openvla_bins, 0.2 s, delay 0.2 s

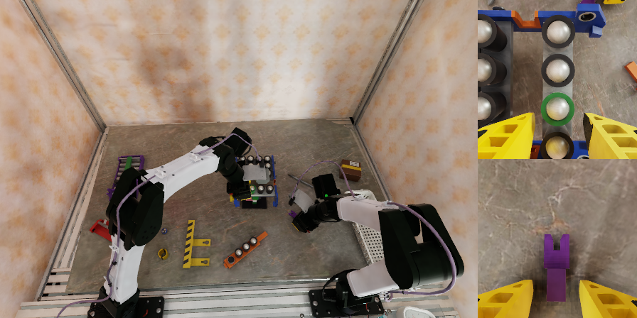R 216 209 887, -30 36 88, 70 -54 46, 37. L 29 96 843, 43 52 74, 2 81 -58, 41. Camera 833, 2 -62 -78

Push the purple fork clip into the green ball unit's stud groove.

128 127 128 129 127 129 103 127 126 126 127 128 128 115
